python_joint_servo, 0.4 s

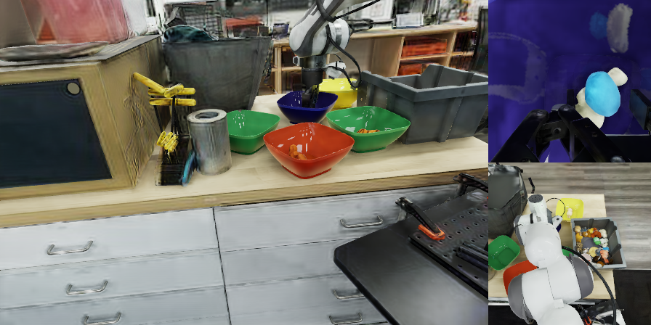R joints -3 51 -1 -80 2 132 -46, 729 -46 30, 1 1 -100, -63 78 1, 58. Camera -97 576 402, 81 -33 -49, -42 -91 -7
arm.servo_j([-0.059, 0.894, -0.014, -1.402, 0.035, 2.309, -0.795])
arm.gripper.move(0.058)

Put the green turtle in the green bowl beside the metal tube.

arm.servo_j([-0.058, 0.885, -0.015, -1.414, 0.035, 2.310, -0.794])
